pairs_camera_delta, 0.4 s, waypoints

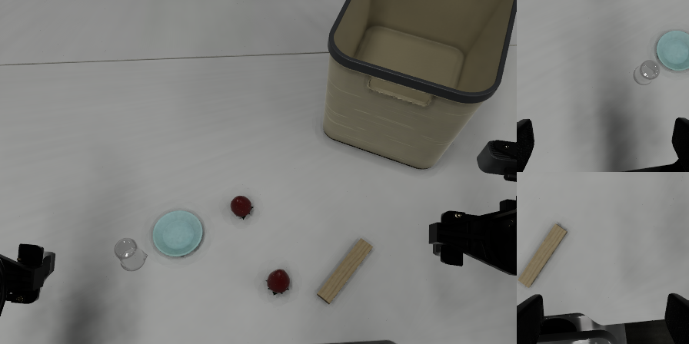R 253 89 533, -5 26 97, 99 13 2, 82. L -282 94 500, 3 4 100, 100 8 -3, 100. Camera 689, 0 -52 -86

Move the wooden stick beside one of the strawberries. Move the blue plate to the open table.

R: position x=-48 y=+11 z=+52 rotation rx=-7.3 ry=+7.5 rz=+9.9 grip=-12 | L: position x=+54 y=-2 z=+69 rotation rx=-0.7 ry=+6.1 rz=+9.7
